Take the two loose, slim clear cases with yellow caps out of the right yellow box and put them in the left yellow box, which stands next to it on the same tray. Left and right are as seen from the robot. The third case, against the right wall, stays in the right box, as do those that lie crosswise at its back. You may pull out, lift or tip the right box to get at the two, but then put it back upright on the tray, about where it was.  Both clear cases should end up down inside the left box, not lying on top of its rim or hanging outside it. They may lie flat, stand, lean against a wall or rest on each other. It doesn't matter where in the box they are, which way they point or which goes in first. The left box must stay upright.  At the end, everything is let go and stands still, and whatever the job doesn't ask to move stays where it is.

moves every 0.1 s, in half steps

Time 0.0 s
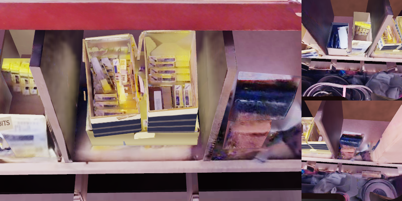C558 R559631300495568573600500507074 L434632293495569573600500507073

R478504522504498500460
R458508542508496501460
R455510546508496501461
R451520552506496503483
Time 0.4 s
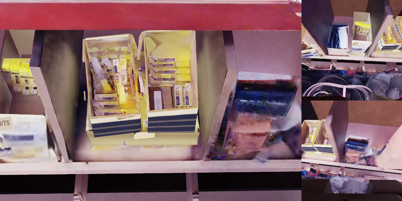C558 R552631304491565575599499512019 L434632293495569573600500507073

R447526551506498503500
R441528553506498505500
R431536550504498504500
R431544546502500504500
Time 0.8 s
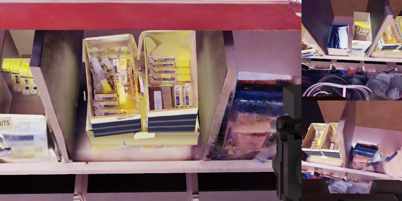C558 R542635311487563577599500516022 L434632293495569573600500507073

R436546542502500502500
R436554538
R439562534498504502500
R441568531496504502500
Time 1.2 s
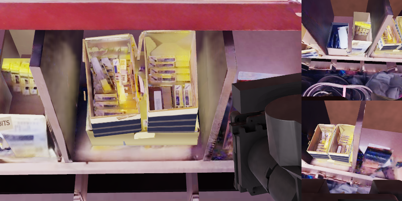C558 R531641316484562577598501519022 L434632293495569573600500507073

R443578527492504499500
R445580525492506499500
R447578525492506499500
R447576531494508499500
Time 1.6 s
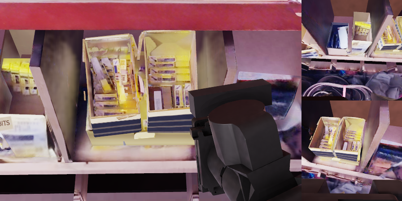C558 R521652320485566574598501520022 L434632293495569573600500507073

R446570537496508498500
R450560541500510498500
R451548552504510500500
R452542562508510501500
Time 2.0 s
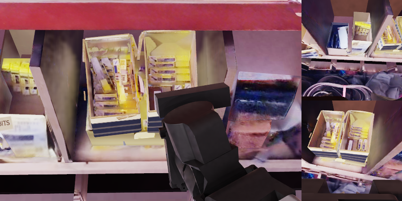C558 R513661325487567573598499518022 L434632293495569573600500507073

R460534561508510499500
R464522567512510499500
R465512573514510499500
R469506569514510501500
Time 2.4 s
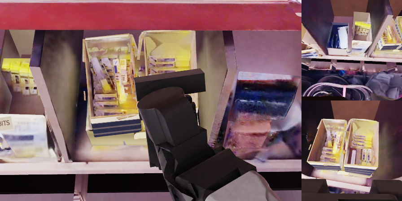C558 R506663336489562578599498515022 L434632293495569573600500507073

R473494572516510501500
R478490566516508501500
R480488562516508501500
R485498557512508501500
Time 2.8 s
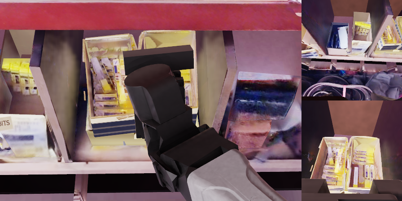C558 R502658347490553584599500512022 L434632293495569573600500507073

R492508547508508499500
R494518540504506498500
R499524530502506496500
R500530524
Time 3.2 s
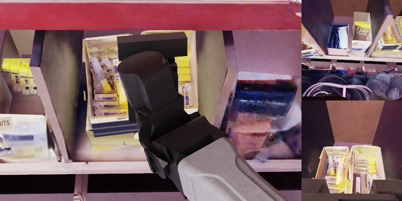C558 R499656353491548587599501510022 L434632293495569573600500507073

R500532522
R500534522498504496500
R500536520
R502536518498504496500
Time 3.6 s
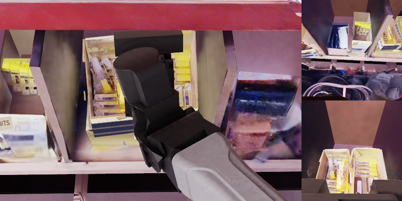C558 R498657356491547588600501509022 L434632293495569573600500507073

R504536518498504496500
R505534513498504496500
R507530509496504496500
R507528507496502496500
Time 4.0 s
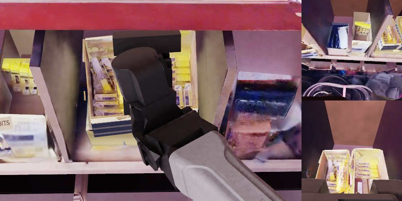C558 R498657357492547588600501509022 L434632293495569573600500507073

R507528507496502496500
R508532505496502496500
R508532505494502495500
R510530503494502495500
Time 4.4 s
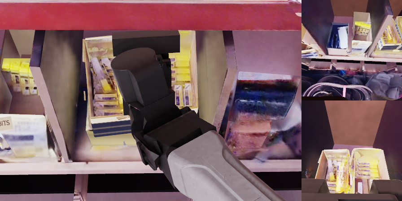C558 R498659357492547588600501509022 L434632293495569573600500507073

R508520501
R508508501
R504500498
hold
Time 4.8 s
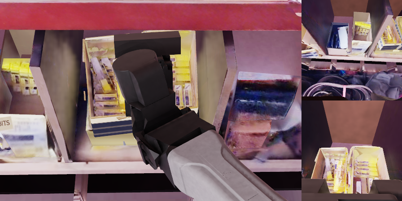C558 R499661358493548587600500508022 L434632293495569573600500507073

hold
hold
R502504518
R502508540502500500500
R505514559
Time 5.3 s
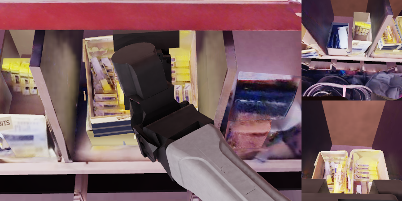C558 R498660362494546588600500507022 L434632293495569573600500507073

R509528559
R507534555496500498500
R502532546
R497524532
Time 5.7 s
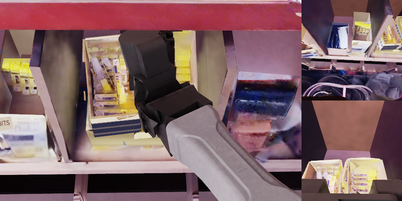C558 R500663373496545589600499504022 L434632293495569573600500507073

R494528518492496499500
R493532509490496499500
R493538507490496499500
R496540504488496499500
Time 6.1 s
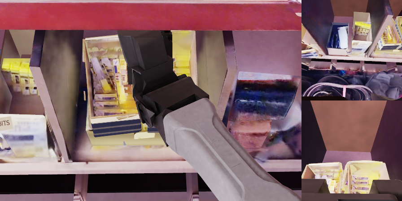C558 R500664376496546589600499505022 L434632293495569573600500507073

R498540500490496499495
R498538500492496501495
R498534500494496501500
R496528502496496502500
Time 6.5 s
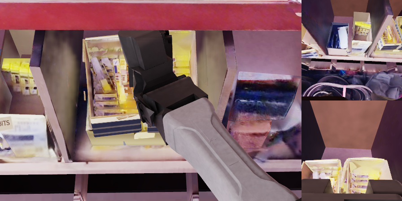C558 R500668376497549587600498505016 L434632293495569573600500507073

R496526500
R494522497
R494516497
R494516497
R494516497
R494516497
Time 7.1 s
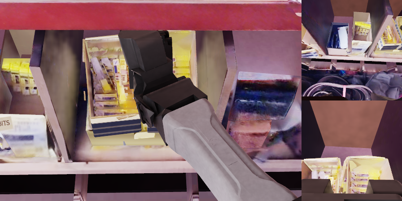C558 R500669376496549587600498505016 L434632293495569573600500507073

R494516497
R494514497
R496508500
hold
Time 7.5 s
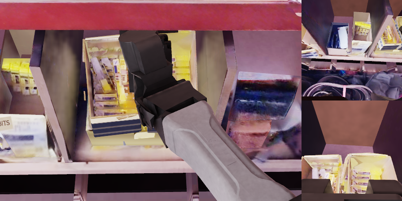C558 R500671375495550586600499507016 L434632293495569573600500507073

hold
hold
hold
hold
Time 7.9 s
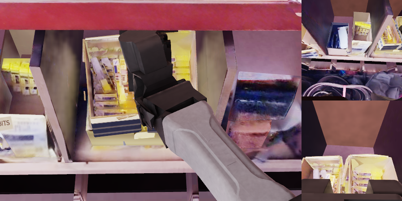C558 R499671376494549587600499507016 L434632293495569573600500507073

hold
R502502500498500500484
R502502500498500500484
R502502500498502500495
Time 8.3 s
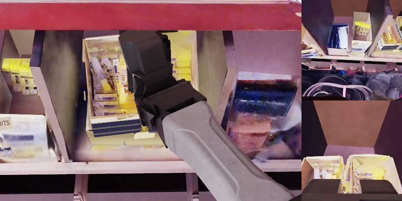C558 R499671376494549587600500507002 L434632293495569573600500507073

R504502500
R504502500
R504502500
R504486500498502496498
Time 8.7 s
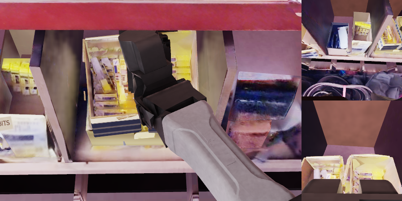C558 R499671376494550587600499507002 L434632293495569573600500507073

R504472500501502494498
R504458498501502490498
R504446498503502486498
R502440496505500486498
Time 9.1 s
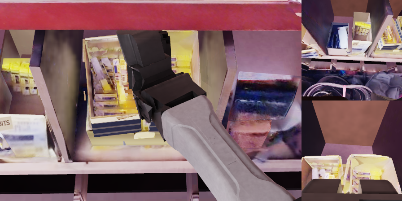C558 R500669375496553585600496507002 L434632293495569573600500507073

R499438492507500487498
R496442480509500489498
R492438473513500493498
R490440459514500497498
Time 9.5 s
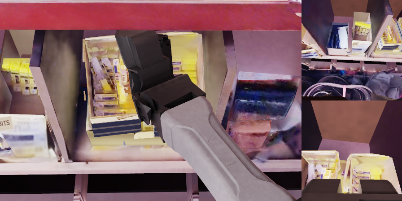C558 R502671372500555584599492506003 L434632293495569573600500507073

R487440447514498497498
R483444442514498499497
R479446446514498501497
R479446462514498501497
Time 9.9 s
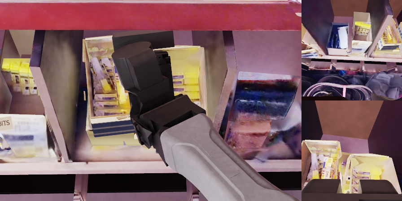C558 R502671364501555584599489506003 L434632293495569573600500507073

R481452472514498503497
R482458476514498505497
R482460478512498505497
R482468482509498507497
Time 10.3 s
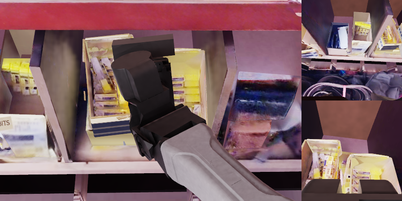C558 R502670362501552585599489505003 L434632293495569573600500507073

R481474484507496509497
R481480484505496511497
R479482484503496510498
R479488484503496512498
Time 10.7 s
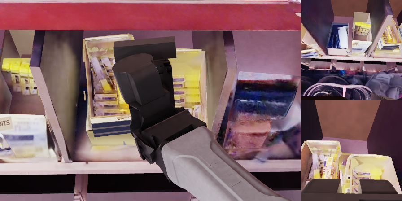C558 R502671362501550587600491504002 L434632293495569573600500507073

R480492482501496514498
R482498482500496516498
R482496480499494514498
R480496480497494512498
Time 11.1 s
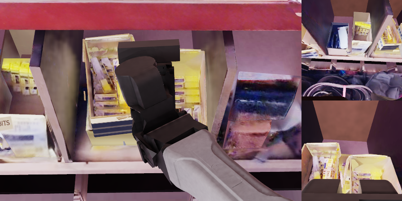C558 R502671363501548588600495502002 L434632293495569573600500507073

R480496478497492510498
R480496478495492508498
R480496478495492506498
R480496478495490506498
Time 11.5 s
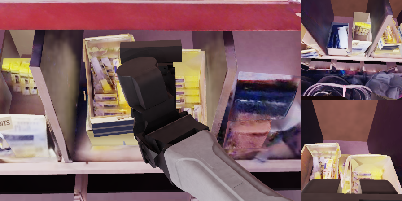C558 R502671362500548588600497502002 L434632293495569573600500507073

R482496480496492504498
R484496482496492504498
R487496489
R489498491
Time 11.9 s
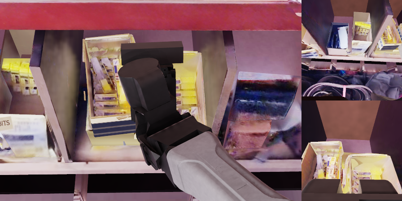C558 R501671361496550587600499505002 L434632293495569573600500507073

R490498495
R494498495
R494498497
R496498498
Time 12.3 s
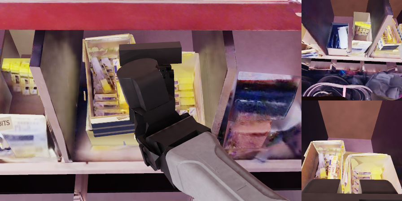C558 R500671360495550586600499506002 L434632293495569573600500507073

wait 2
R502498502
R502498502
R502498502
R502498502
R502498502
R502498502
R502498502
R502498502
R502498502
R502498502
R502498502502502500519
R502498502502502500519
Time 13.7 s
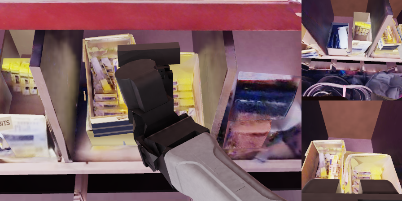C558 R500671360496550586600498506013 L434632293495569573600500507073

R502498502502502500517
R505496507
R507496507
R505496507
R505496507
R501452508514496505500
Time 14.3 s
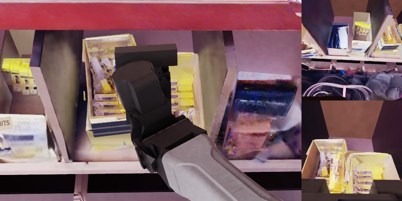C558 R499671359496550586600498506022 L434632293495569573600500507073

R495408510525490508500
R500384498533478509500
R507362493541470510500
R531400489534468505500
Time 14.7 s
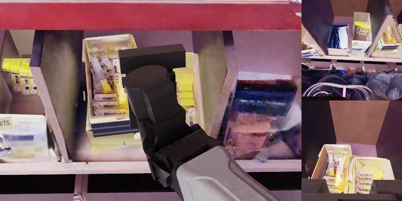C558 R499661355484543589599502517022 L434632293495569573600500507073

R553448495522468500500
R548484503513476495500
R544528504497486490500
R532548503485494489500
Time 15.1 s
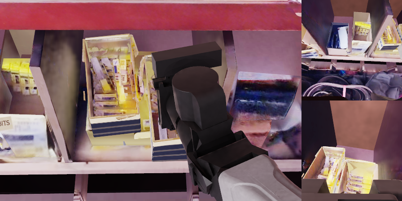C558 R509659354478540589597501524022 L434632293495569573600500507073

R524554504477504486500
R524568504467514483500
R519570510465520483500
R522572506463526483500
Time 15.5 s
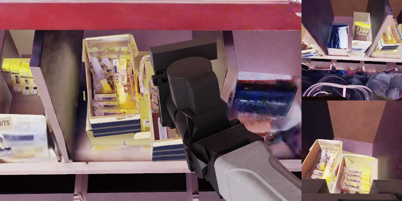C558 R510664356483551584598499521022 L434632293495569573600500507073

R524570500461528482500
R523568494461528482500
R519562490463524484500
R517558486463522484500
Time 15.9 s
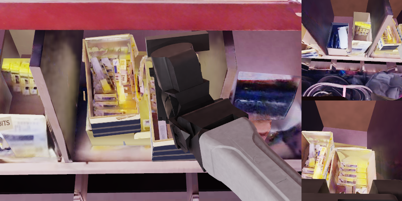C558 R511669357494563577599496511022 L434632293495569573600500507073

R520554484465522485500
R522550484465522485500
R524546480467520485500
R524544478467518485500
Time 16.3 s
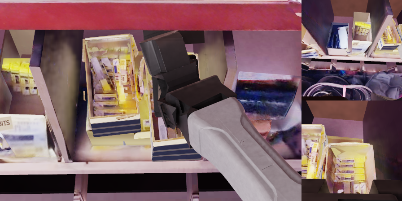C558 R512672357503572569600494503022 L434632293495569573600500507073

R525546474469516485500
R523546472469516485500
R523546474473514485500
R520542480475512486500
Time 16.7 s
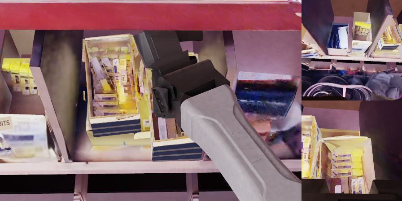C558 R513674355509579561600491498022 L434632293495569573600500507073

R518538482481510488500
R515532485487506491500
R515528485491506491500
R513524493493504491500
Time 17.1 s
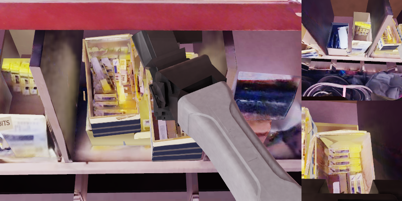C558 R514676354512582556599489496022 L434632293495569573600500507073

R511524495495504491500
R508520499497502494500
R504514498
R502506500
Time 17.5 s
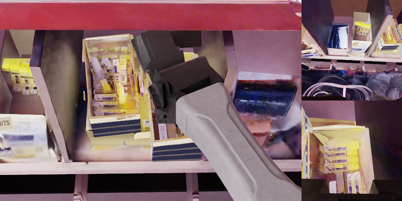C558 R516678353515583554599485495022 L434632293495569573600500507073

R500504502
R498504502
R498504502
R498502502
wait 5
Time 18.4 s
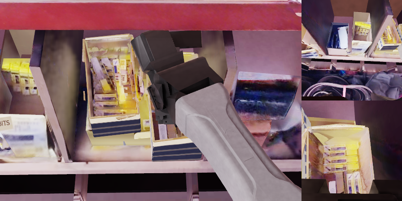C558 R516678353515583554599485495022 L434632293495569573600500507073

R506508505500502498484
R513518507500506496484
R511516507502506496500
R515514509503506494506
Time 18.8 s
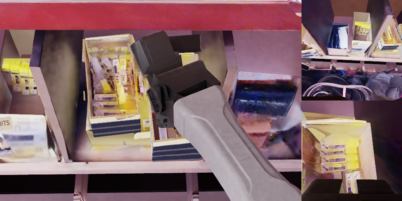C558 R517681353517583553598483495000 L434632293495569573600500507073

R517508514504508496505
R519510514505508494505
R515508511504506496505
R507504511504506498505
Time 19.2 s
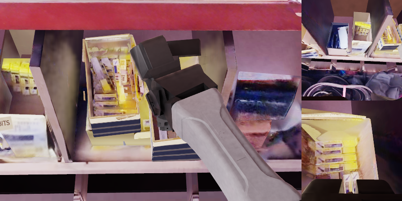C558 R518684353520583552598480493000 L434632293495569573600500507073

R505502511506504501505
R505500511506504501505
R505504509504504500505
R505508507502504502505
